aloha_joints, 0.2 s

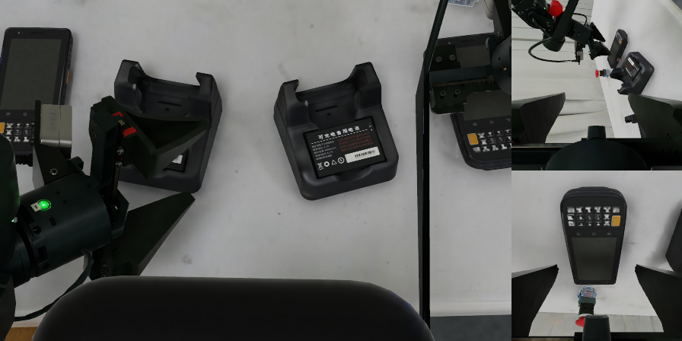R joints 3 135 99 -30 -3 -5, 539 -211 72, 41 7 -91, -16 99 0, 84. L joints -10 95 33 40 39 -78, 371 66 197, 59 -76 -27, -21 19 -96, 84. Camera -9 4 849, 50 1 -87, 2 -100 0
[-0.178, 1.655, 0.574, 0.699, 0.689, -1.363, 1.00, 0.057, 2.350, 1.731, -0.515, -0.048, -0.092, 1.00]

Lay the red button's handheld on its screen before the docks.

[-0.183, 1.710, 0.608, 0.754, 0.726, -1.419, 1.00, 0.057, 2.350, 1.731, -0.515, -0.048, -0.092, 1.00]
